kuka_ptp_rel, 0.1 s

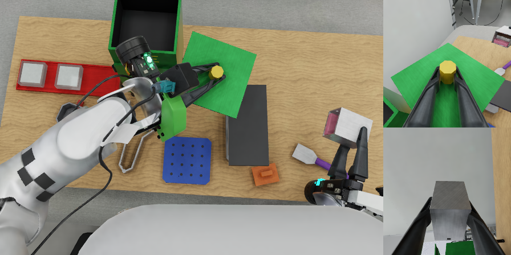R joints 11 -29 19 -19 122 17 -38, 273 -230 170, 96 -27 2, 8 23 -97, 34. L joints -56 33 -55 -8 -50 -9 26, 338 -4 275, 50 -82 -28, -87 -45 -21, 16. Camera 131 24 811, 24 0 -97, 1 -100 0

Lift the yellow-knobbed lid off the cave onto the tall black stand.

R: GRIP(0.0)
L: PTP_REL {A1 2.83, A2 -3.60, A3 -1.99, A4 3.29, A5 1.23, A6 0.48, A7 -3.16}
L: GRIP(0.0)
